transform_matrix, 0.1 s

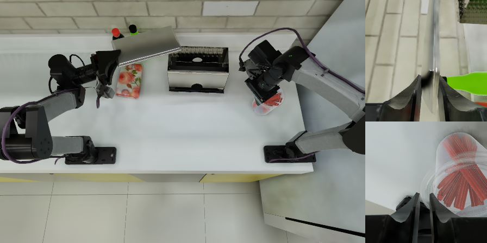R 182 -262 133, 11 9 -99, 58 -81 -1, 13. L 321 256 228, 33 -94 1, -2 -2 -100, 19. Camera -158 25 878, 33 0 -94, -1 -100 -1
right matrix: 0.805 0.584 0.106 0.182 0.577 -0.812 0.092 -0.262 0.140 -0.013 -0.990 0.133; gripper: 0.013
left matrix: -0.944 -0.024 0.329 0.321 -0.329 -0.018 -0.944 0.256 0.029 -1.000 0.009 0.228; gripper: 0.019

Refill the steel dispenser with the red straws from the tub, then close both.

right matrix: 0.804 0.585 0.105 0.181 0.579 -0.811 0.090 -0.262 0.138 -0.012 -0.990 0.142; gripper: 0.000
left gripper: 0.000
